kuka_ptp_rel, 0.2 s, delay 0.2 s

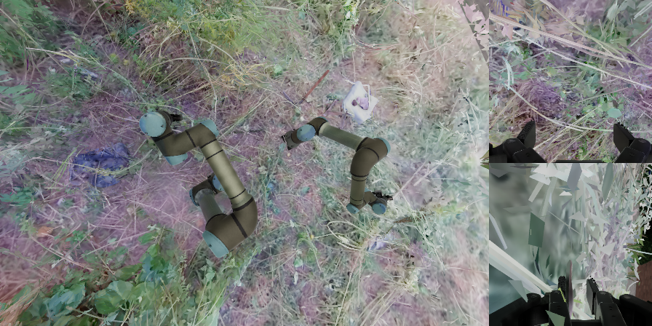R joints -88 -48 80 -149 -35 32, -759 -726 194, -23 -84 -50, -13 -48 86, 26. L joints 92 -113 109 -110 -100 20, 419 449 396, 40 -15 -91, 34 94 0, 87. Camera 64 443 1243, -3 -26 -97, -48 -84 24

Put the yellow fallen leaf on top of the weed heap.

R: PTP_REL {A1 -0.35, A2 -0.49, A3 0.36, A4 0.57, A5 0.16, A6 -0.58}
R: GRIP(26.0)
L: GRIP(87.6)
